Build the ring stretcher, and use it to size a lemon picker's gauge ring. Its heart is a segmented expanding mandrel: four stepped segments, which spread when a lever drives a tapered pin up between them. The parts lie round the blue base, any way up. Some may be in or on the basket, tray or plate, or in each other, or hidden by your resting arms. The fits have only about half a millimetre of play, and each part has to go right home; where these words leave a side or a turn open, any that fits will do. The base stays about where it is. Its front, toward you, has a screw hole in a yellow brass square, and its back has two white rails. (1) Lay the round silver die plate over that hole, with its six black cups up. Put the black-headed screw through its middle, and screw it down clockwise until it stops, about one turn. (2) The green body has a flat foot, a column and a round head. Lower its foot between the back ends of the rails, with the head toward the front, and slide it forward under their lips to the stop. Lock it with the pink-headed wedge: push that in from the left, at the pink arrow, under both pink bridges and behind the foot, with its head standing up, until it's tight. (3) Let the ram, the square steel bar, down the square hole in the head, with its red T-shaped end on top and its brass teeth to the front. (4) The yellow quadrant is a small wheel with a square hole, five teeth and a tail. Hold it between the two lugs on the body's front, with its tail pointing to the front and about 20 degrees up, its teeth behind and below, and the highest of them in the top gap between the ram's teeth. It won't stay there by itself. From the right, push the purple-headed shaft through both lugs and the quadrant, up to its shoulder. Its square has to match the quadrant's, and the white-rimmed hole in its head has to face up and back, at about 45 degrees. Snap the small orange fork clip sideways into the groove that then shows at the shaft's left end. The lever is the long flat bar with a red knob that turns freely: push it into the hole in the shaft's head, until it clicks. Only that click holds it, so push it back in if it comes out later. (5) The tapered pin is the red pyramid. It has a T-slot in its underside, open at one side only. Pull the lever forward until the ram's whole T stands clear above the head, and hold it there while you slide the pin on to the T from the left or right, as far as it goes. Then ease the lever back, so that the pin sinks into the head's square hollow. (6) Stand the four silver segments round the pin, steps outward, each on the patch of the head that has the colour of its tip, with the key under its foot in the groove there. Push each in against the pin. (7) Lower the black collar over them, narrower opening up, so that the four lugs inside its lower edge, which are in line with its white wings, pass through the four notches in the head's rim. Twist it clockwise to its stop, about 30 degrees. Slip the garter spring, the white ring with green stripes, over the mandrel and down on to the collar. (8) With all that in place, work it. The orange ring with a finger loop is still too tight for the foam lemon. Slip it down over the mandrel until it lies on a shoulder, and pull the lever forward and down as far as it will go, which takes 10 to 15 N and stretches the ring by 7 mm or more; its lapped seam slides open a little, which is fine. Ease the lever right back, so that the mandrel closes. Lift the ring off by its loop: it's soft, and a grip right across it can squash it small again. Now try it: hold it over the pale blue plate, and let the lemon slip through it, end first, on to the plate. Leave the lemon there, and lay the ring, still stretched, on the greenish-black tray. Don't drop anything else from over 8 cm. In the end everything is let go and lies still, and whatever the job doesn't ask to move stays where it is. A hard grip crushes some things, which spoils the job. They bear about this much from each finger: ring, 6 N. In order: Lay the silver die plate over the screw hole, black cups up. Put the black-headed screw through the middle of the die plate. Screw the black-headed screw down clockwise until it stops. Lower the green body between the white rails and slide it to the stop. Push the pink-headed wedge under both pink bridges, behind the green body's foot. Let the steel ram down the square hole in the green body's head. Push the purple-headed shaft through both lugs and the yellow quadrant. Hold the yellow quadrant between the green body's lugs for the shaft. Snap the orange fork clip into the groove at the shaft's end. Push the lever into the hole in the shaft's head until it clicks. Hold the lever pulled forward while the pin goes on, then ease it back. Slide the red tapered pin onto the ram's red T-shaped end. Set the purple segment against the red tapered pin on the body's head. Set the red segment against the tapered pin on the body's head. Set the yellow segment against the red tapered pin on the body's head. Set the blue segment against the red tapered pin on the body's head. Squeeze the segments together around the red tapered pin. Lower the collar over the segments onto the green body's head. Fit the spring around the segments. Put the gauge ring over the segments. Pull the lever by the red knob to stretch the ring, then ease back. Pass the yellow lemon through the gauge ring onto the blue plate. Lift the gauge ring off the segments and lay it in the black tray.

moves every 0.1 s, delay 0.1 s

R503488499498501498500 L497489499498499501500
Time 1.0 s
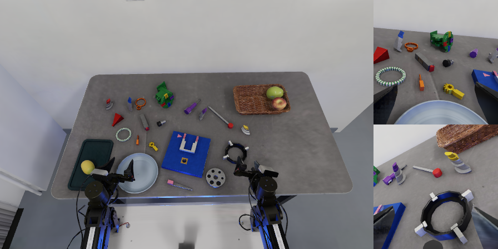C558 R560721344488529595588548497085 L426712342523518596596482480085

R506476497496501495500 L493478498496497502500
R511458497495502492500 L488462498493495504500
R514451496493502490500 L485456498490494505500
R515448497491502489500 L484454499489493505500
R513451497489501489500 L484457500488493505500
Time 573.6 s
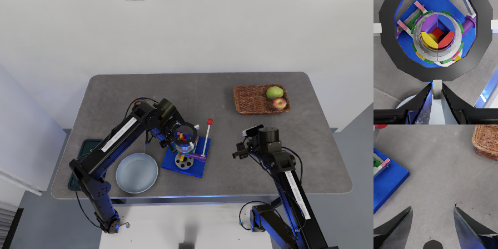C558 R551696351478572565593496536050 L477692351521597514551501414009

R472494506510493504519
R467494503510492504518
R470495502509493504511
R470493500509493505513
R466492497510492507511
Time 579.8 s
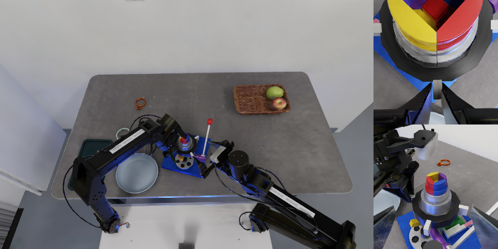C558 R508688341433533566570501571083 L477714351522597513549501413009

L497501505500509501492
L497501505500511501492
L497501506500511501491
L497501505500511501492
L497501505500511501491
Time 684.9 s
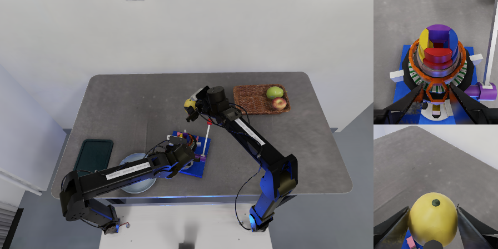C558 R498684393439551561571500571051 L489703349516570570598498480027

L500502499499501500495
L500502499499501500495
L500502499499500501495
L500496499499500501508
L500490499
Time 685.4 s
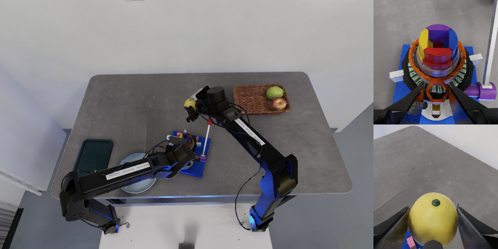C558 R498684393439551561571500571051 L489703349516570570598498479026

L500481499
L500475499
L499474499
L498476499
L498484499
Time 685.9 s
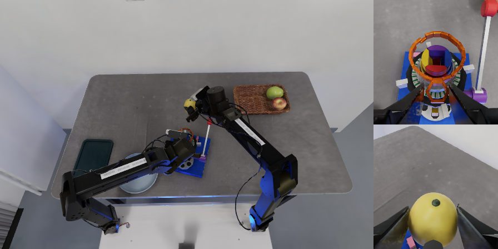C558 R498684393439551561571500571051 L489692349517570570598497479026

L498491499
L498497499
hold
hold
hold
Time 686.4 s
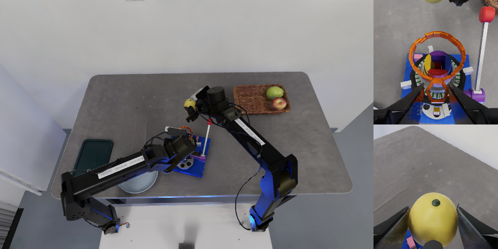C558 R498684393439551561571500571051 L489689349516570569598498479026

hold
hold
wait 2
L492496492
L484492485
L473492480500501501500
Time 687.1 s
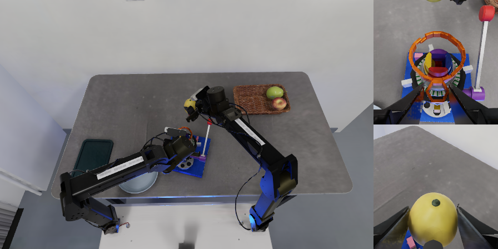C558 R498684393439551561571500571051 L487688347516571569598498479026

L467494481499501502500
L473498485499500503500
L474508495496502506500
L470519503493504508500
L472519505492505508500
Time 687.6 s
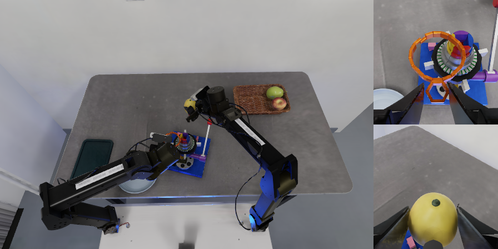C558 R498684393439551561571500571051 L475687341514573567597501478026

R492502497500499500500 L475520504492507507500
R484504494500497500500 L474523504491509507500
R481505494500497500500 L473523504491509507500
R476508492500496500500 L474522502491510505500
R470509489500495500500 L473522500491511503500
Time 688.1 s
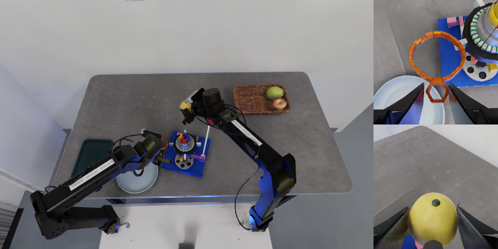C558 R492685390436551558567500574051 L460698344510583555595509469026

R468510488500494500500 L474521499491511502500
R469511487500495500500 L476520497492511501500
R469510486500495500500 L477520494493512499500
R468509485500495500500 L478519493493512498500
R469510483499495500500 L481518492495512496500
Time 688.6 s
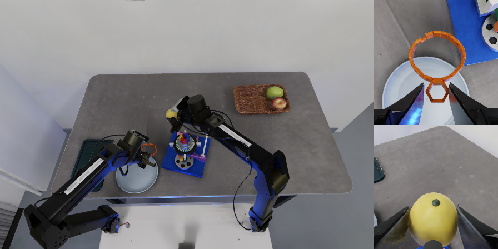C558 R476689382430551550558500581051 L446708343513590541590507456026

R469508482500495501500 L483517491496512495500
R470508482500495501500 L484515491497512494500
R471509482500495501500 L486513491499512493500
R471511480500496500500 L488512490500512492500
R472510480500496500500 L490511489501512491500
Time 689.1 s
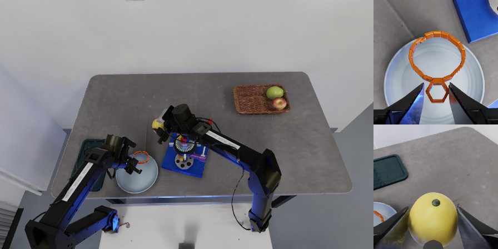C558 R462692371425551542549500587051 L436716339523592532583498445026

R472510478500495500500 L492510490504512491500
R474510478500495500500 L494508490506511490500
R474509477500495500500 L495506491507510490500
R474509476500496500500 L496505492509510490500
R475510476500496500500 L498504492511509490500
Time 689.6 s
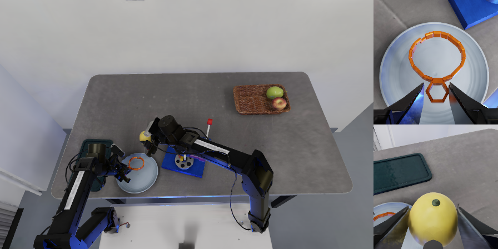C558 R449697359421551534539500592051 L429721334537587533576492435026

R476509476500495501500 L499503493512509490500
R477509476500495501500 L500500495512508492500
R480509477500496500500 L500499496512506493500
R483508479499497500500 L501498497512505494500
R487507485499498500500 L502498498510505494500
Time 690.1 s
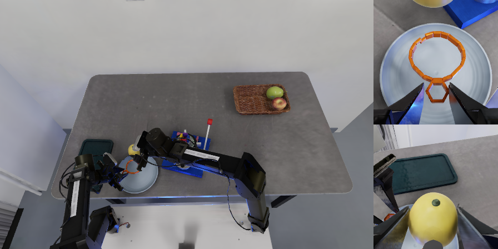C558 R438700346418552526530500595051 L426724331547577543570496429026

R492504494 L504497499507504495500
R494506496 L505497499505503496500
R494507496500501501500 L505497499505502497500
R494508494500500500500 L504497499504502497500
R496509496 L504497500504502497500
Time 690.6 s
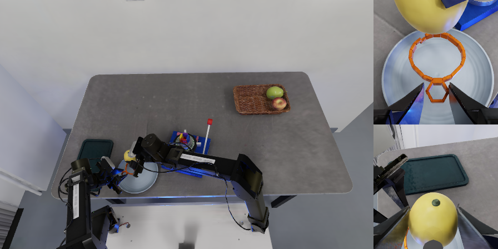C558 R435702341417551523527500596051 L426724331550573547568500427026

R496508497500500500500 L504497499503502496500
R496508497 L504497499503501496500
R497507498 L505497499503501496500
R499507500 L505497499502502497500
R500509502 L505497500502502497500
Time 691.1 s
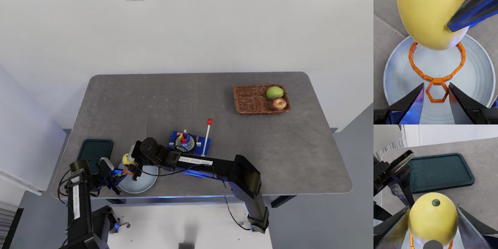C558 R433704338417551522525500597051 L425724330551571548568501427026

R500508502 L505497500502501497500
R500506502 L505496500502501497500
R499503502 L505497500502501497500
R500503502 L505497499501501497500
R500503502 L505497499501501497500
R500503502 L505497499501501497500
R500503502 L505497499501501497500
R500503502 L505497499501501497500
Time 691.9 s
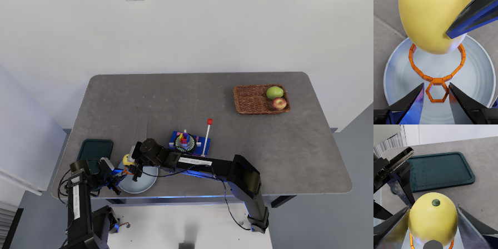C558 R433706338417551522525500597051 L426724331551571549568502426026

R500503502 L504498499501501497500
R500503502 L502499499
R500502501
hold
hold
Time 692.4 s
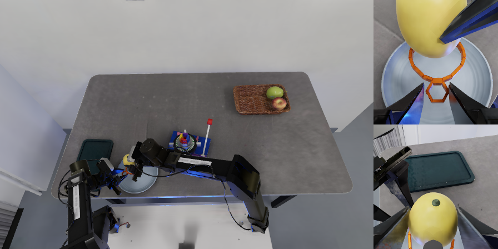C558 R433706339417551523526500596051 L426723330553570549568500426026

hold
R501504500
R501508499
R501512498
R501513498
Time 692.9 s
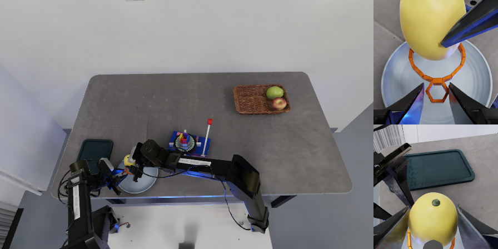C558 R433708338417551523527500596051 L426723330553569549567501426026

R500512499
R500510500
R499506500
R499505500
R499506500
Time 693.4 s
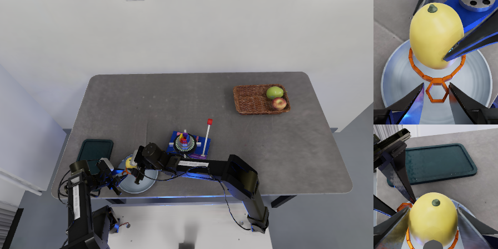C558 R434714338417551523527500596051 L426723330553569549567500426026

R500508500
R500506500
R500504500
R500503501
R500503500
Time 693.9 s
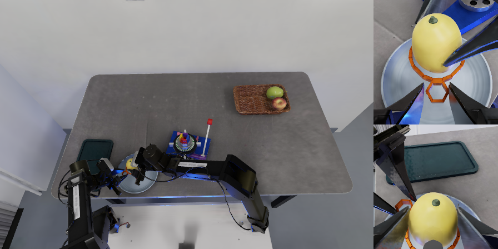C558 R434716338417551523527500596051 L426723330553569549567500426026

hold
hold
hold
R500500501500500500517
R500500501500500500517
